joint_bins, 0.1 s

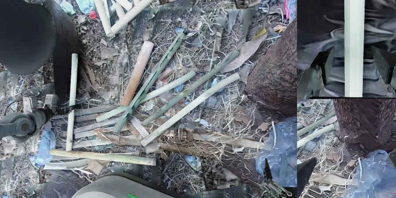R joints -121 49 42 113 34 -3 -8, 292 -330 210, 76 23 -60, 27 -96 -3, 101. L joints 19 -16 91 -81 -110 -7 -8, 240 526 18, 30 6 -95, 22 -98 0, 53. Camera 334 -112 851, 4 30 -95, 25 -92 -28

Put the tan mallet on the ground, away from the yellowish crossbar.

128 128 128 128 128 128 128 255 123 136 127 119 132 133 125 136
